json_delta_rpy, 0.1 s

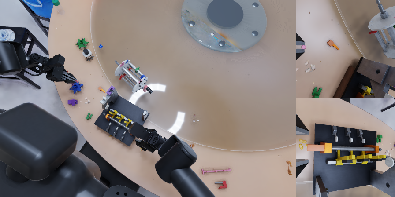R 221 -150 153, 0 50 -87, 100 1 0, 43. L 282 313 134, 21 -52 -83, -87 -48 8, 6. Camera 162 -221 1010, 26 16 -95, 52 -85 0

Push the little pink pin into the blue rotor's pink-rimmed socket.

{"left": {"position": {"x": -1.6, "y": 3.8, "z": -3.0}, "rotation": {"roll": 0.2, "pitch": 0.1, "yaw": 0.5}, "grip": 0.00}}
